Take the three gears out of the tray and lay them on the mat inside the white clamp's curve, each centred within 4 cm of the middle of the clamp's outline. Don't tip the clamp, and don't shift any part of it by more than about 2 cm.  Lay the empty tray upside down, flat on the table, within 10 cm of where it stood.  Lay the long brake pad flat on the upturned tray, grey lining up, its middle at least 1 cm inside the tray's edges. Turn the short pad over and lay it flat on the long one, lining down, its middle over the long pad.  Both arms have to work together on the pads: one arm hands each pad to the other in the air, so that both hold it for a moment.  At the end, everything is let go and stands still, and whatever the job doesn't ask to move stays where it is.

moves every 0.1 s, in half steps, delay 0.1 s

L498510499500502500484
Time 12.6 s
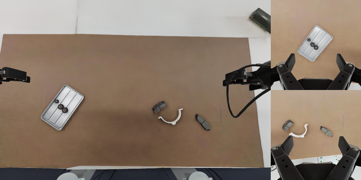C582 R592611267499600491599499484088e603551153 L403610270498600502600502507088e402551149

L496520499500506500484
L490546497500512497485
L485566497500518497500
L481586496499522494500
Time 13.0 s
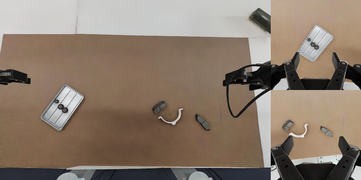C582 R592611267499600491599499484088e603551153 L402614270498600501600502504073e402551149

L479594495499524494500
L480596493500526493500
L482596494500526490500
L485596494500526490500
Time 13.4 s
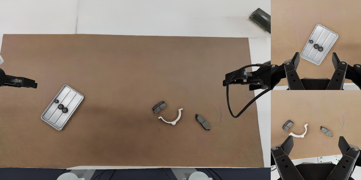C582 R592611267499600491599499484088e603551153 L398627269499600500600501492073e401551149

L485596497500526490500
L485596497501524491500
L487596498501524491500
L485596497500524490500
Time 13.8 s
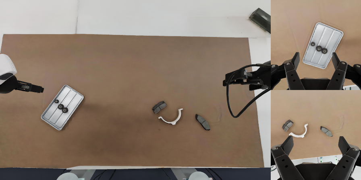C582 R592611267499600491599499484088e603551153 L395641267502600498598498479073e401551151

L485596497499526492500
L484596498500526493500
L484596501500526493500
L484596501501524491500
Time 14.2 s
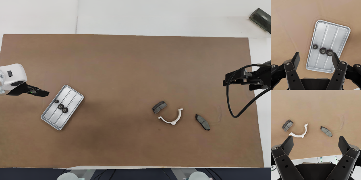C582 R592611267499600491599499484088e603551153 L393656266504600496594495466073e400552155

L484596501500524490500
L483596500501524491500
L484590501500522493500
L490568503502516494500
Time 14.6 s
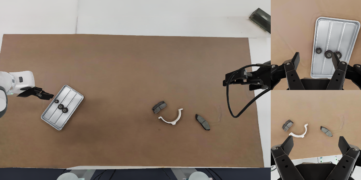C582 R592611267499600491599499484088e603551153 L390670265506600494589492455073e399554160

L492558504502512494500
L494548505503508495500
L495542504502506497500
L495538504502506497500
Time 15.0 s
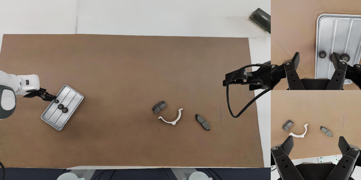C582 R592611267499600491599499484088e603551153 L388679264507600493586490449073e399556165

L498532503502504497500
L498528506
L498526506
L498526506
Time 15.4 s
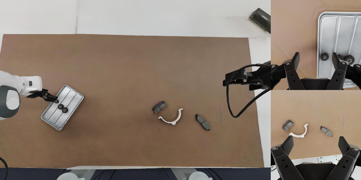C582 R592611267499600491599499484088e603551153 L387683264507599493585490448073e399557167

L499526504
L499526504
L499520504
L501514506
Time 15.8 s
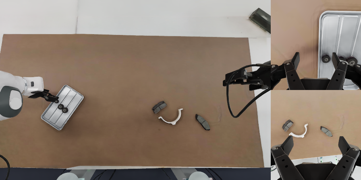C582 R592611267499600491599499484088e603551153 L387686264507599493585490448073e399558169

L501510506
L501506506
L501506506
L501506506
L501506506
L501506506
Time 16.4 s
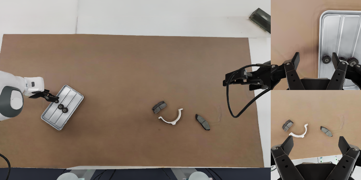C582 R592611267499600491599499484088e603551153 L387686264507599493585490448073e398558169

L499506504
L499506502
hold
hold
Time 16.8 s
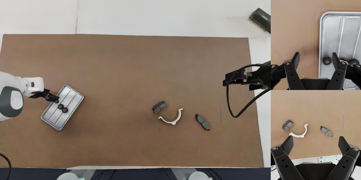C582 R592611267499600491599499484088e603551153 L387687265508599494585490448073e398558169

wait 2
L503506502
L508510503
L508512503
L509516501
L509518501
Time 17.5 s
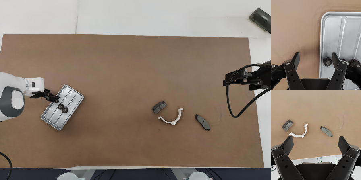C582 R592611267499600491599499484088e603551153 L387689265508599494585490448073e398559170

L509514501
L509514501
L510516503
L510514503
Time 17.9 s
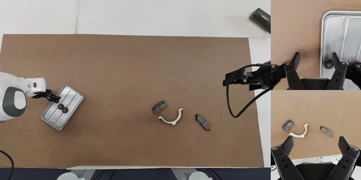C582 R592611267499600491599499484088e603551153 L387691265508599494585490448073e398559171

L510516503
L509516501
L500500500
hold
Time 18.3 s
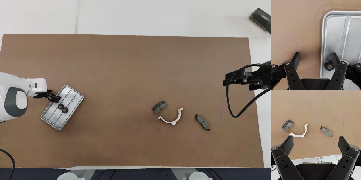C582 R592611267499600491599499484088e603551153 L387692265508599494585490448073e398560172

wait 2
L504498501
L508496503
L515494506
L520492507
L525490510
L525488510
L526486511500498500463
L525484513500498500463
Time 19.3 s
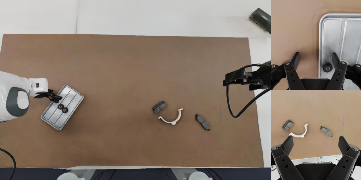C582 R592611267499600491599499484088e603551153 L389692265508599494584490447072e399560172

L521484512498496499465
L521490505497496500483
L519494501
L517494500
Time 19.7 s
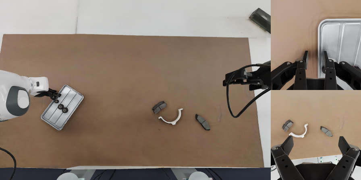C582 R592611267499600491599499484088e603551153 L390691267508600495584490446036e399560172

L513494499496496499500
L511494498496494499500
L510494500496494499500
L510494500497494500500
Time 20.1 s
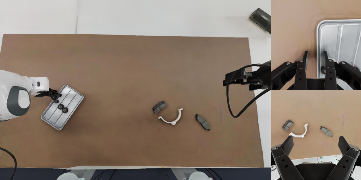C582 R592611267499600491599499484088e603551153 L391691267509600495583490446036e399560172

L510494500497496500500
L510494500
L510494500497496500500
L510494500
L510494500
L508494499
L507494500
L504494501
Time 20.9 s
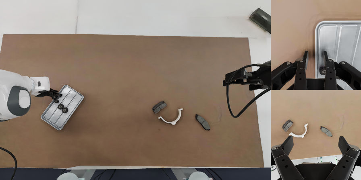C582 R592611267499600491599499484088e603551153 L392691267509599495584490447036e399560172

L502494501
L499494502
L499494502
L499494502
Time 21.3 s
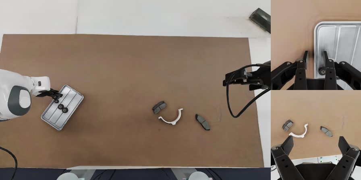C582 R592611267499600491599499484088e603551153 L392690267509599495584489447036e399560172

L497496500
hold
hold
hold
